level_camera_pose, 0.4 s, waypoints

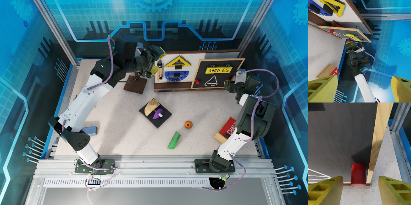R 454 841 620, -5 49 87, 100 1 5, 42. L 17 534 500, 76 42 50, 35 -91 22, 64. Camera 961, -1 87 50, 100 1 0
R614710405495549587600501505042 L504634375576542550535409522064

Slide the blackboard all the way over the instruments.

R614712407498550586600500503042
